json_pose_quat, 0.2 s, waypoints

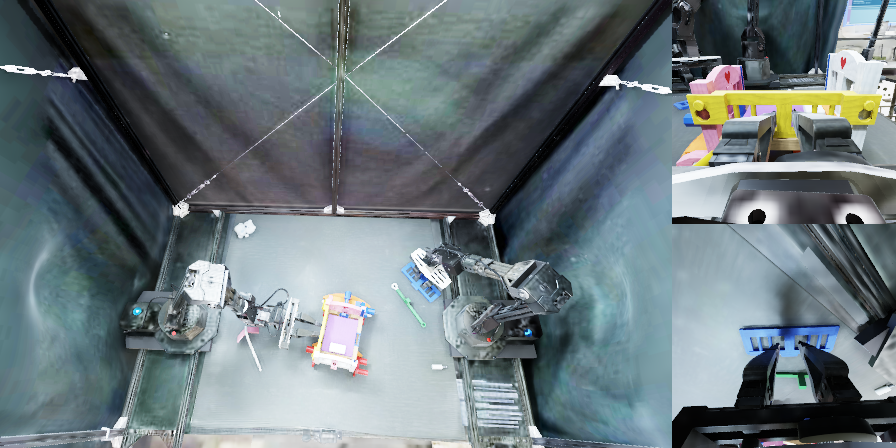R 161 -312 22, 1 0 -100, -78 -62 -1, 27. L -31 37 96, -18 -98 1, -98 18 0, 15. Camera -262 9 1215, 47 -1 -88, 2 -100 2
{"right": {"position": [0.161, -0.312, 0.022], "rotation": [0.003, -0.900, 0.435, -0.003], "gripper": 0.027}, "left": {"position": [-0.031, 0.037, 0.096], "rotation": [0.546, 0.450, -0.540, 0.456], "gripper": 0.015}}

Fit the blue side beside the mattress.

{"right": {"position": [0.161, -0.313, 0.017], "rotation": [0.001, -0.901, 0.435, -0.003], "gripper": 0.026}, "left": {"position": [-0.030, 0.038, 0.094], "rotation": [0.541, 0.456, -0.541, 0.454], "gripper": 0.000}}
